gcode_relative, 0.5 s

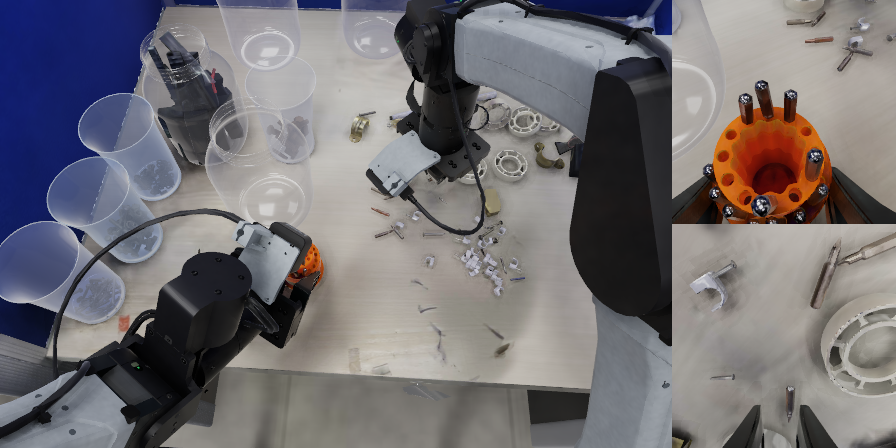R 399 -107 30, 4 -8 -100, 77 64 -2, 18. L 244 77 42, 71 -40 -57, -49 -87 0, 53. Camera 51 4 564, 44 4 -90, 5 -100 -2

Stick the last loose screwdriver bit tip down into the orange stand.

T1 G91 G1 X4.8 Y1.7 Z-14.7
T2 G91 G1 X0.0 Y0.0 Z0.0 A0.0 B0.0 C0.0 S42.5
